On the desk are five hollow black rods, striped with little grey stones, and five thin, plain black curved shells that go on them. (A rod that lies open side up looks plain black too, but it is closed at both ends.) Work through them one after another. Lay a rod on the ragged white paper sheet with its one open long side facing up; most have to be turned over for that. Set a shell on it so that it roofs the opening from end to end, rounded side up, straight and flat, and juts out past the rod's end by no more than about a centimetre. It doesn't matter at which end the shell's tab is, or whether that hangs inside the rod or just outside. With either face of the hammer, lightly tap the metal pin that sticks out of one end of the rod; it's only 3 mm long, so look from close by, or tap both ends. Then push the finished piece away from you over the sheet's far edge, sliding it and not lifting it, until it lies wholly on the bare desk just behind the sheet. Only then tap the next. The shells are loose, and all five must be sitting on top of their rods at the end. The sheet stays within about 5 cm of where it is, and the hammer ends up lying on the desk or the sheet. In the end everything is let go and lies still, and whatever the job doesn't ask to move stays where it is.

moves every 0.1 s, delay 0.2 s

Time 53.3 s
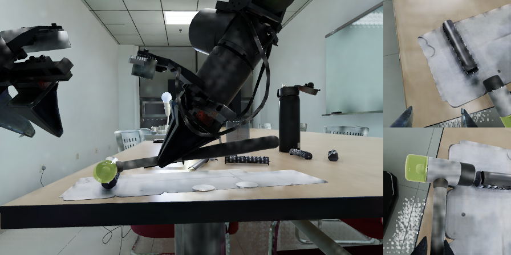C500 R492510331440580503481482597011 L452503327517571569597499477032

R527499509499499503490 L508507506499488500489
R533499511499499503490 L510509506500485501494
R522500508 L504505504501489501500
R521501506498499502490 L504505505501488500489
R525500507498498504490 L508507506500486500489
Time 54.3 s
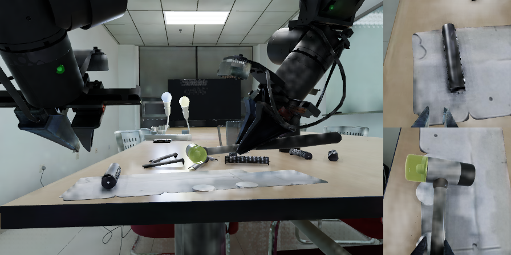C500 R517509342437578505485481597012 L463508332496570571600498507010

R522502507498499502490 L502510503500491502500
R520501506497498504490 L499508502500494502500
R523500507497498505490 L500508502500496503500
R532501511497500504490 L502510502500497503500
R521501505498500503490 L500507501500497503500
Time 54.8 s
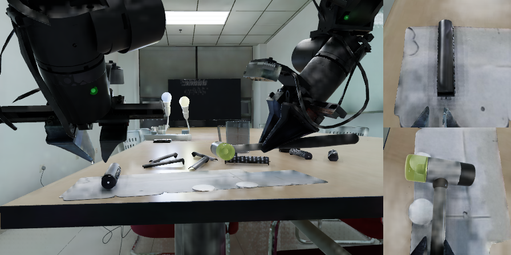C500 R530509348435576506488482598012 L467513333490571570598498517010

R519501504498499504490 L497503501501498502500
R522500507497499505490 L495501501501498502500
R530501511497500505490 L495501500500498503500
R519501504497500504490 L494501500500498503500
R512505501497499504490 L494501500500499503500
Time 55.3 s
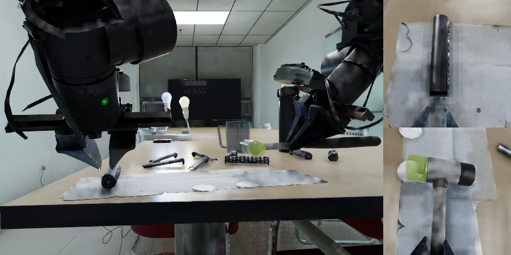C500 R545510355434575508491481598012 L469514334489571570598497518010

R509507501497498505490 L494502499500499504500
R512509503498499504490 L494502499500499503500
R508510500498500503490 L494502499500499503500
R501510497498500503490 L494502499500499503500
R496511496498499504490 L494502499500499503500
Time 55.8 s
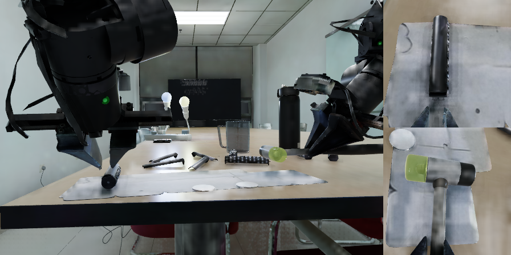C500 R552513357433574508492481598012 L469514334489571570598497519010

R497510496498499504490 L494502499500498503500
R497508496498499503490 L494502500500499503500
R497507496498499503490 L494501500500499503500
R497508496497500503490 L494502499500499503500
R497509496497500503490 L494502499500499503500
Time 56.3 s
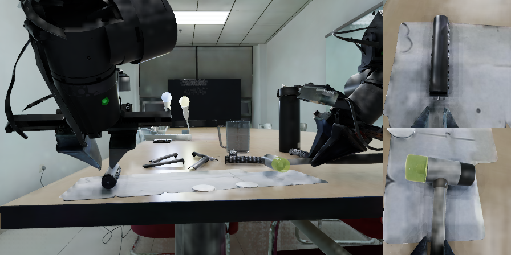C500 R552517357433574508491481598012 L469514334489571570598497519010

R497506496497500503490 L494501499500499503500
R497503496497500503490 L495501500500499503500
R497501496497500503490 L494501500500499503500
R497501495497500503490 L494501500500498503500
R497501495497500503490 L495501499500499503500
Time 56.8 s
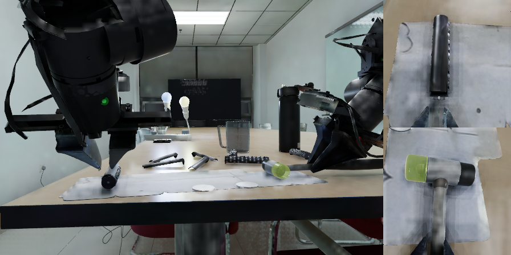C500 R552520357433574508491481598012 L468514334489571570598497519010

R497501495497500503490 L494501499500499503500
R497500496497500503490 L494502499500499503500
R497500496497500503490 L494502499500499503500
R497500496498500503490 L494502500500498503500
R497500496498500503490 L494501500500498503500
R497499497498500503490 L494501500500499503500
R498499497 L494501499500499503500
R498499497 L494502499500499503500
R498499498 L494502499500499503500
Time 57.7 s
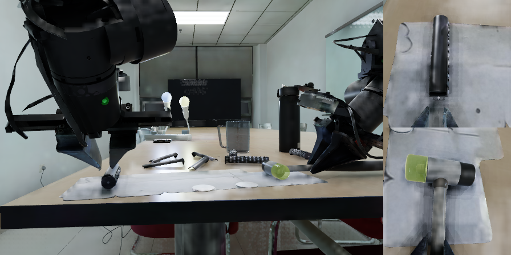C500 R552520357432573508491482598012 L468514334489571570598497519010

R498499498 L494501500500499503500
R498499498 L495501500500498503500
R498499498 L495501500500499503500
R498499498 L494501499500499503500
R499499498 L494502499500499503500
R499500498 L494502499500499503500
L494502500500498503500
L494501500500498503500
R499500499500499500530 L494501499500499503500
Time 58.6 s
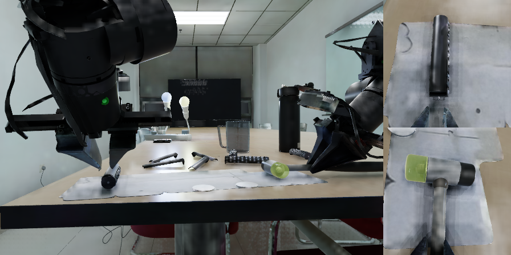C500 R551520357431572507492483598012 L469514334489571570598497519010

R499500499500499500530 L494502499500499503500
R500501499500500500523 L494502499500499503500
R501503498499500498506 L494502499500499503500
R502503499 L494501500500499503500
R502503499 L494501500500499503500
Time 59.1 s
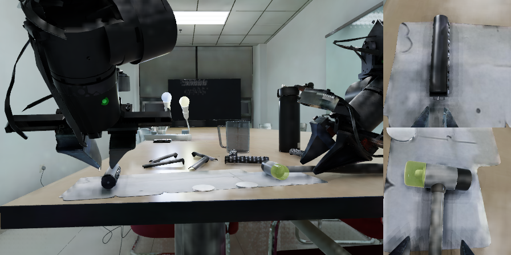C500 R551519357429570507492482598040 L468514334489571570598497519010

R502503499 L495501499500499503500
R502494498 L496505500500499503500
R502485498 L496509501500499503500
R504475501499503498500 L497515502500499503500
R506471504498507498500 L498519503500499503500
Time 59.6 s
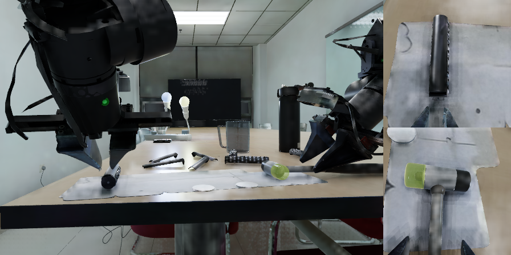C500 R550516357429570507492482598041 L469515334489571570598497519010

R509481509497514499500 L497515506500499503500
R511492513496519499500 L495510508500499503500
R512500518496522499500 L493505511
R512501520496523499500 L493503513
R513501520496523498500 L494502516
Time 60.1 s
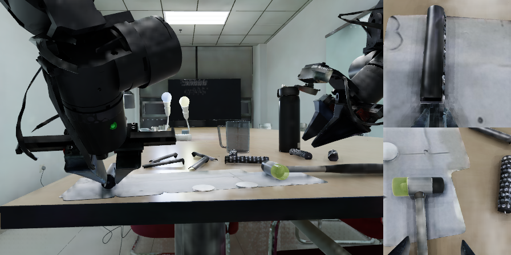C500 R553508361431570517509485599041 L469520337488570570598497519010

R514501521497524498500 L494503517
R515501521497524498500 L493503518
R515500522497524499500 L493503518
R515500521497524499500 L493503518
R514499521497525499500 L493503518
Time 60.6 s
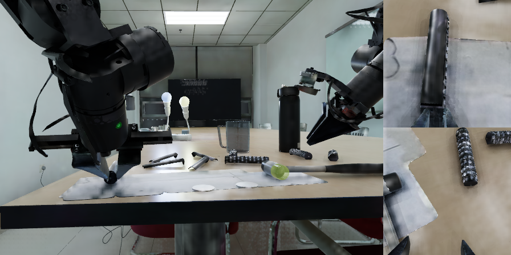C500 R557508370441572536545492589041 L467520346488570570598498519010

R514499522497525498500 L494503518
R514499522498525498500 L494503518
R515499521498524498500 L494503518
R516498522498524499500 L493503518
R516497522498525499500 L493503518
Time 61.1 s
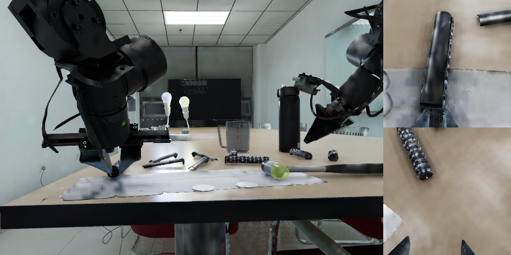C500 R562509378456575550573497568041 L466520355488570570598498519010

R516498523498525499500 L494503518
R515500522498525499500 L494503517
R516500522498525498500 L494503516
R516499522498525498500 L495504512
R515499520499523498500 L496504508
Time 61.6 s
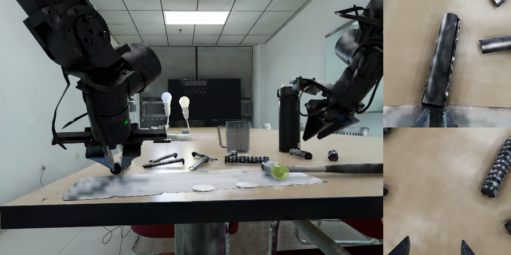C500 R567508386475578557592500539041 L464520364488570570598498519010

R513500513499517499500 L497504503
R512500510499515499500 L497504501
R511499510499514498500 L497504499
R510499510500513498500 L497504499
R510500510500512498500 L498504499
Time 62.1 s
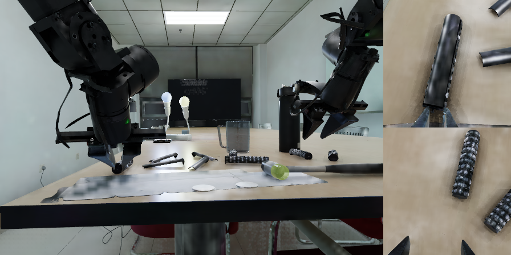C500 R571508392489580559599501516041 L463520367488570570598498519010

R510500508500509498500 L498504499
R509499507500509498500 L497504499
R509498508500510498500 L497504499
R508499507500508497500 L498504498
R507500504500506497500 L498504498
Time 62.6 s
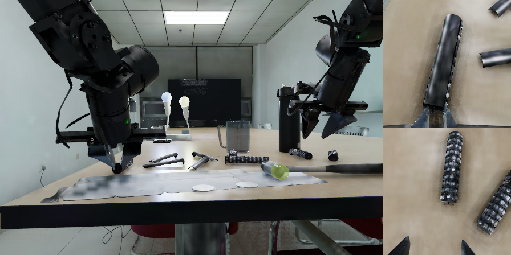C500 R572508395495581559600503504041 L463520367488570570598498519010

R506500503501504497500 L497504499
R506499503501503497500 L497504499
R506498503501502497500 L497504498
R506498503501502497500 L498504498
R506499503502502497500 L497504499
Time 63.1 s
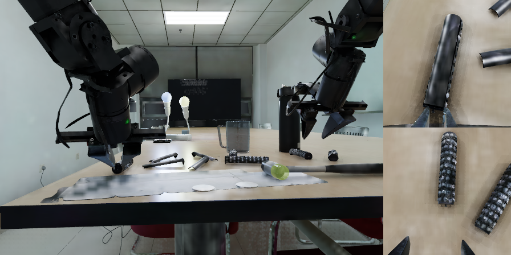C500 R572508395497581558600503501041 L463520367488570570598498519010

R506499503502502497500 L497504499
R506499503502502497500 L497504499
R506498504502503497500 L498504498
R506498504502503497500 L498504498
R506497504502502497500 L498504499
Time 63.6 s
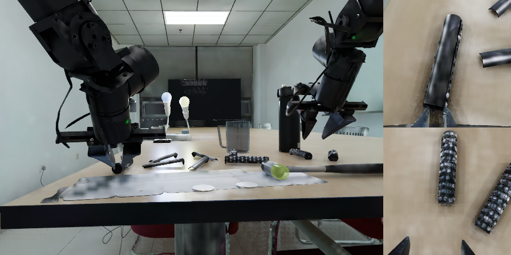C500 R572509395497582558600502501041 L463520367488571570598498519010

R506497504502502497500 L497503499
R505498504502502497500 L498503499
R506498504502502497500 L498503498
R505497504502502497500 L498502498
R505497504502502498500 L498503499
R506498504502502498500 L497503499
R506498504502502497500 L498503498
R507497504502503497500 L498502498
R506497504502503497500 L498502499
R506500509502502497500 L498500495
R506503514501502497500 L499498491
R507509523501502497500 L499487488500499500500
R507513529500502497500 L501477486500500498500
R507516531500502497500 L501475490500500492500
R508517530500503497500 L500481493500501488500
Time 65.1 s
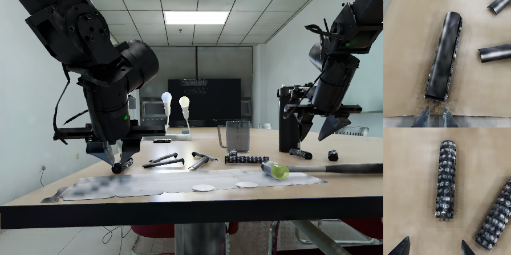C500 R572511401497581558600502501041 L464517364489570570598497518010

R508518523500503497500 L502489495499502483504
R508519516500502497500 L503491498500502481505
R507515509501502497500 L505491500501503479507
R507510505502502497500 L506490500501503478500
R507502505503502497500 L506489500501503478506
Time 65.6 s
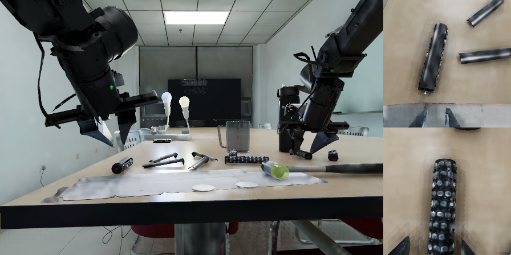C500 R573521410497583556600503501041 L465509362508570571595474515015

R507499505502502497500 L506489500501503478500
R507499504502502497500 L506489500502503478505
R507500503501502497500 L506489501502503478500
R507499503501502496500 L507488501502504478506
R507499503501503496500 L507487500502504478505
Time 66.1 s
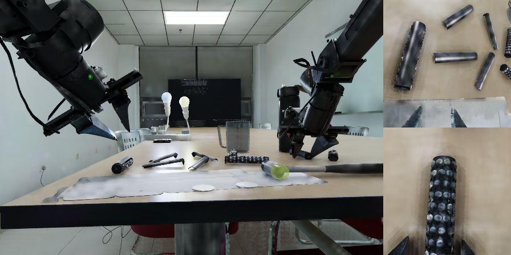C500 R573522411497583556600503501041 L467504363533562571581443511023

R507500502501502497500 L507487500501504477506
R506499503502502497500 L506487500501503477500
R506499503502502497500 L506487500502503477506
R506499502501502497500 L506488500502504478500
R506500502501502497500 L506487500501504478506
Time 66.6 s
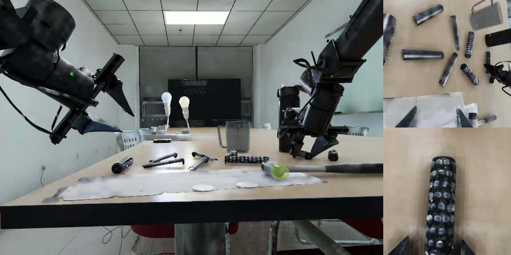C500 R573522411497582557600502501041 L469498363557542571554416506032

R506500502501502497500 L506487500501504478500
R506499502501502497500 L506487500501504478506
R506499502501502497500 L505489500501503480500
R506499502501502497500 L503491500501502485500
R506500502501502497500 L503491499501502486500
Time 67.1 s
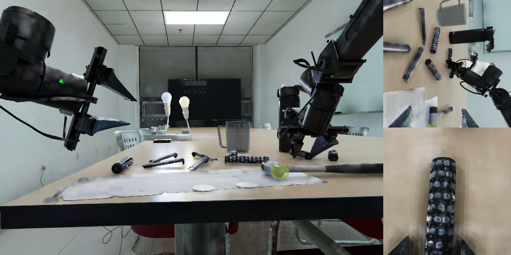C500 R573522411497582557600502501041 L472493364570520568524403503041

R506500502501502497500 L503491499501503485500
R505499502501502497500 L502493499501503486500
R505499502501502498500 L501493499501502488500
R504500502 L502494499500502490500
R504500502 L501496499500501494500
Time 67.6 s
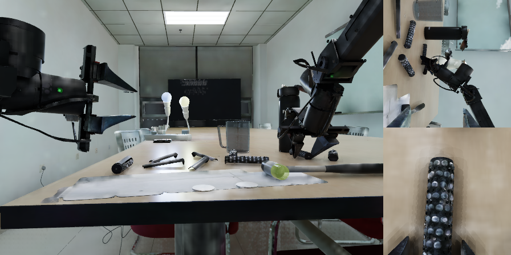C500 R574522411499582557600502500041 L473490364574503567504400501041

R504499502
R504499502
R503499502 L500503499
R504499502 L500503499
R504499502 L500502499
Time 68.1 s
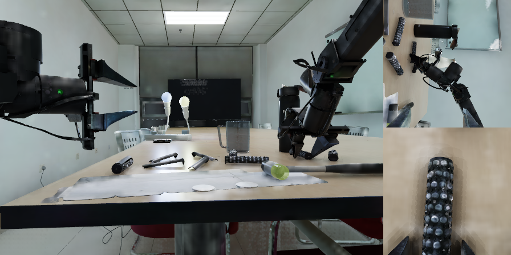C500 R574522411499582557600502500041 L473489364575499566499400500041

R504500502
R504500502
R504499502
R504499502
R504499502
R504499502
R504500502
R504499502501501498460
R504499502501501498460
R504499502501501498474
R504500502501501498481
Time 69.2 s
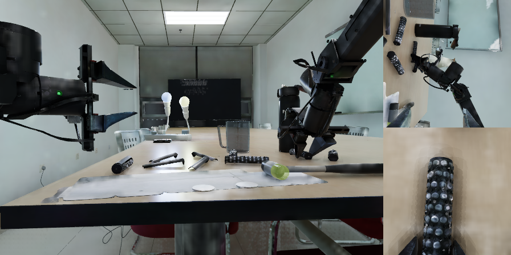C500 R574522411499582557600502500024 L473489364575499566499400501041

R504500501501501498481
R503499502501501498481
R503491501 L501500501
R502482500 L502500501
R495472497501501502490 L504499503
R488463494501501506490 L505498504
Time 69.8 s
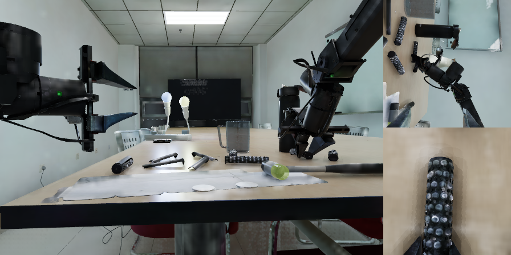C500 R574522411499583556600501500021 L473489364575500566499400501041

R477466489501500512490 L505499505
R470475484501499517490 L505501505
R478488488500500512490 L504501504
R478490489500500513490 L504501504
R474488486501500515490 L504500505
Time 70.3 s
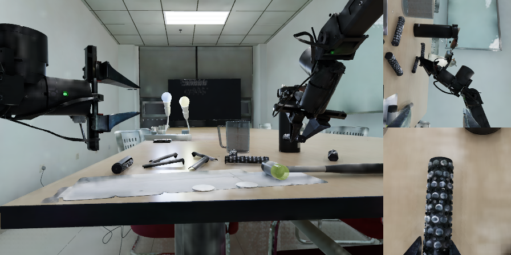C500 R566511406487582555599515500021 L475489365575499566498400500041

R478487490502500513490 L503501504
R476484491502500514490 L504501504
R472485487501500516490 L505501505
R478487490501500513490 L504500504
R475486491502499514490 L503500504
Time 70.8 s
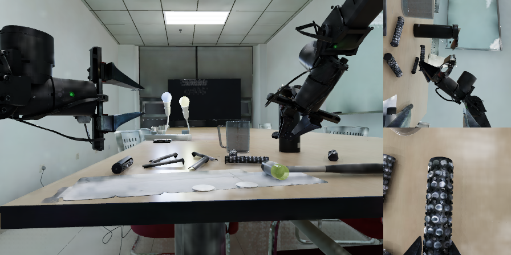C500 R554508398468578553592538500021 L477489367575499566498400500041

R473486487502500516490 L504501504
R478487490502500513490 L503501504
R475485491502499514490 L504501504499500499500
R472485487501499517490 L505500505
R477487490501499513490 L504500503
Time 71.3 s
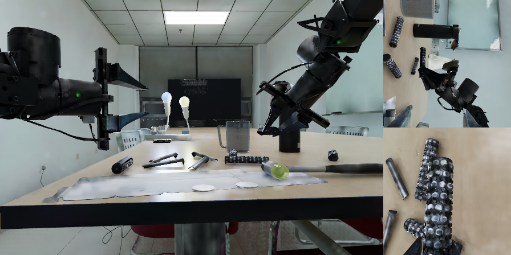C500 R543505392452570553582557500021 L478489368575499566498400501041

R475485490502499514490 L503498504
R473485487502500516490 L504499505
R478487490501500513490 L504499504
R476485490502499514490 L504500503
R473484487501500517490 L504500505
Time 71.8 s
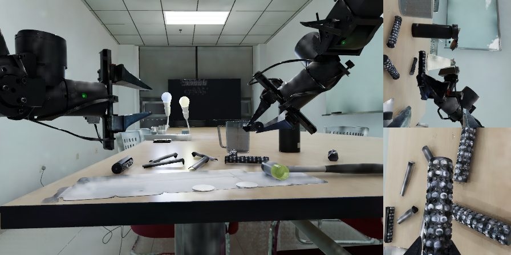C500 R531502385436558551567574500021 L480489370576499565497400501041

R477486489501499514490 L504501504
R475484490502499515490 L504501504
R473483487502500517490 L505500504
R478486489502499514490 L503500504
R476483489502499515490 L503501504
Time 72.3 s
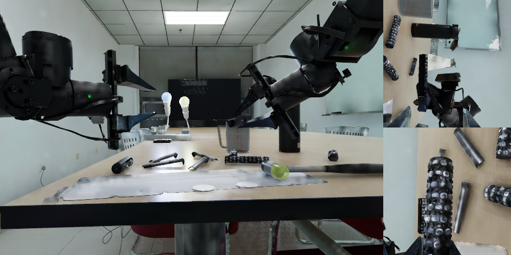C500 R520499379425543550549587498021 L481489371576498565497400501041

R473482487502500517490 L504501505
R478485490502500513490 L504500504
R477483489502499515490 L504500504
R477483488502500516490 L504500504
R480485489502500514490 L504501504
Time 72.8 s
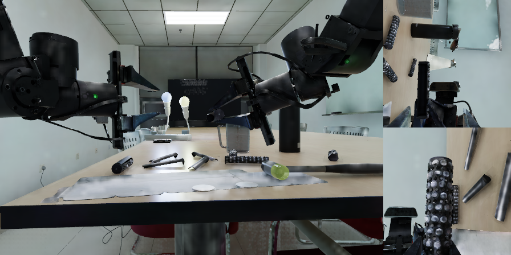C500 R510495373417528549531595498021 L483489372576498565497400501041

R482488491501500512490 L504501503
R486490494501501511490 L503501503
R486491494501501510490 L503500503
R488491495501501509490 L502500503
R491492496501501507490 L502500503
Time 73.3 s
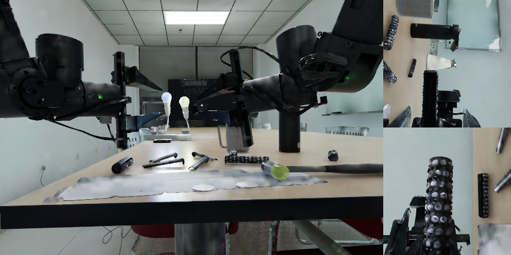C500 R500491367412511547511599498021 L484489373576499565497400501041

R494494497501502506490 L502500503500499500500
R495494498502502505490 L503500503
R495495499502502505490 L504500503
R494494498502501505490 L503499503
R496495499501501504490 L502499503
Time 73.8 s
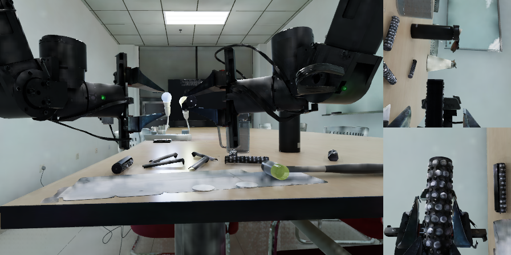C500 R496489365412504547503600498021 L485489374576499566497400501041

R499496500 L502499503
R501497502 L503500503
R501498502 L502501502
R501498502
R501497502
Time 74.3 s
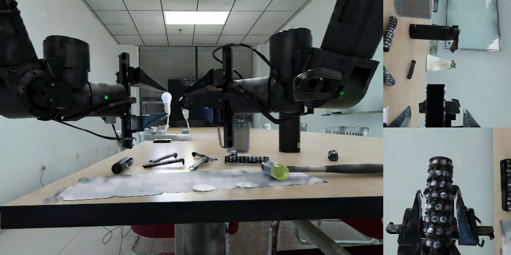C500 R495489364411501546500600498021 L486489375576498566497400500041

R501497502
R501498501
hold
hold
R500498501
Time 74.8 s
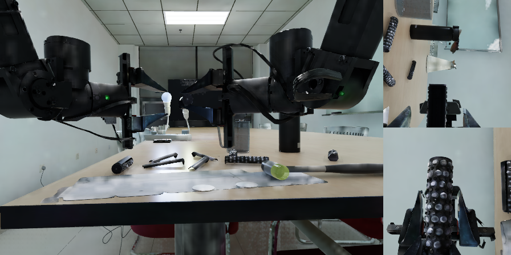C500 R495489364412501547500600498021 L486489375575499566497400501041

hold
hold
hold
L505500500
L510500499
L514501499
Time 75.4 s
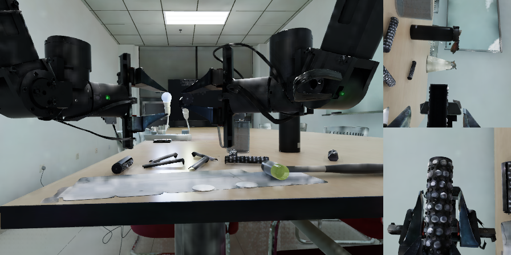C500 R495488365412500547500600499021 L487489375575499566497400501041

L513501499
L511501499
L509501500500499500500
L508502500
L507502500
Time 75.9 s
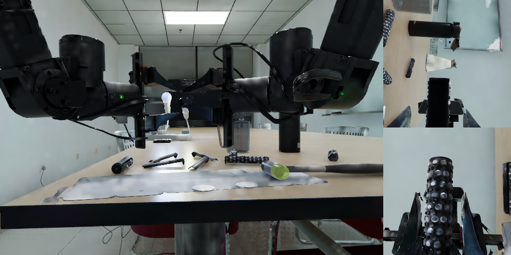C500 R495488365412500548500600499021 L493489374575498566497400501041

L507501500
L507501500
L505501500
L502501500
hold
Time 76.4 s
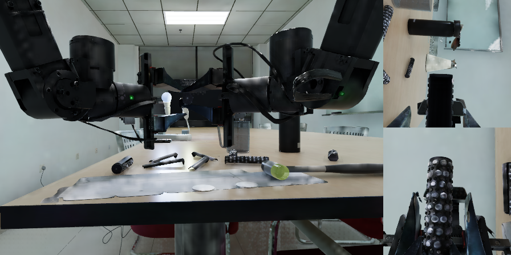C500 R495488365412500548500600499021 L496490374575499566497400501041

hold
hold
L500500500499500500460
L500500500499500500460
L500500500500500500472
R500498499 L500500500500500500481
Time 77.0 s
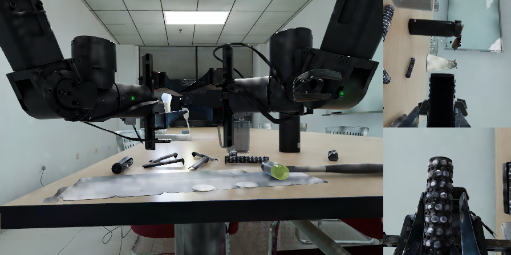C500 R495489365412501548500600498021 L496490374575499566497400501020

L500500500500500500481
L500500500500500500481
R500498500501500500523
R500498500501500500523
R500499499501500500518
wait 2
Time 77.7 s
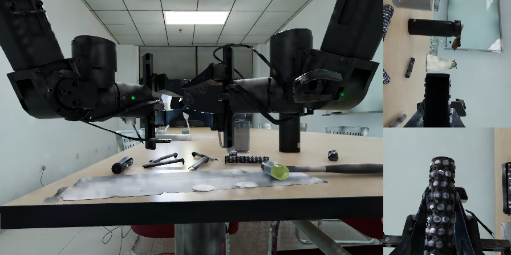C500 R495488365412500548499600499042 L496490374575499566497400501020

hold
hold
R509500496
R517501491
R527500488502498498500 L499501499499500502490
R533500486505497497500 L498503498499499504490
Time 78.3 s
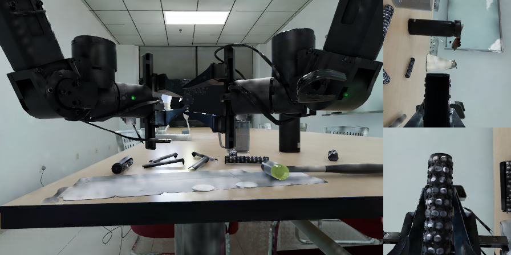C500 R497489363412501548500600498042 L496490374575499566497400501020

R524500490504497498500 L498501498500499503490
R518502494508494495500 L496502495499499508490
R517505495512490492500 L493506492498500514490
R520508497515488490500 L491509490497499520490
R520509499516488490500 L490513489497499522490
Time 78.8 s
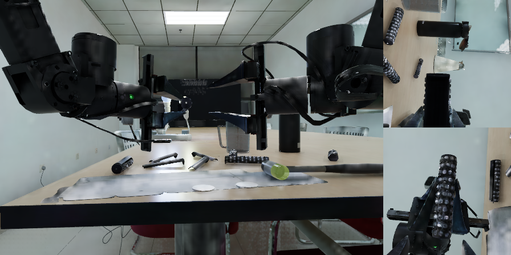C500 R509490358409502541506599509042 L495491372574508567508400503020

R519512499515487489500 L489515488496499523490
R518513497515487489500 L490516487496499523490
R519514497515487489500 L489516487496499524490
R519514497515487489500 L489514488497499524490
R519514497515487489500 L489512489497499523490
